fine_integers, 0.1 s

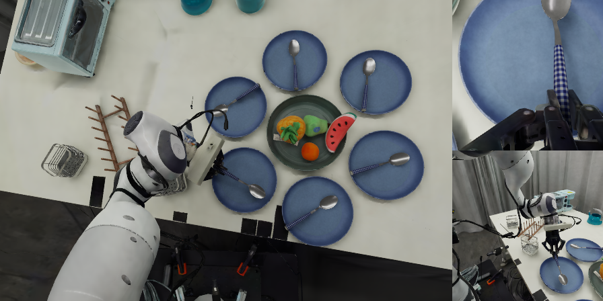R 470 -60 66, -28 -46 -84, -86 51 1, 15. Camera 421 -205 926, 13 15 -98, -2 -99 -15
46996,-6007,6606,12942,-22778,3693,1455

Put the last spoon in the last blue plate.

48013,-5914,5019,13026,-22812,3747,6
